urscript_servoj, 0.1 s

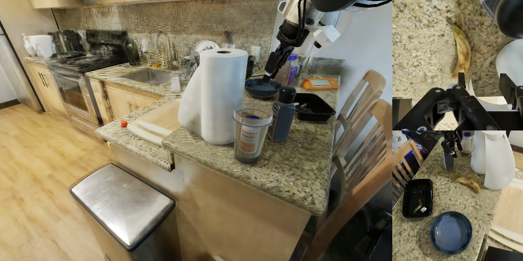R joints -35 -4 35 -116 7 131 -19, 619 16 189, 32 5 -95, -24 97 -3, 49. Camera 261 574 377, 69 -49 -53, -59 -80 -2
servoj([-0.6080, -0.0635, 0.6097, -2.0246, 0.1172, 2.2880, -0.3240])
rq_move(116)

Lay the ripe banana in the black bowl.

servoj([-0.5600, 0.2681, 0.6200, -1.7838, -0.1167, 2.2442, -0.1844])
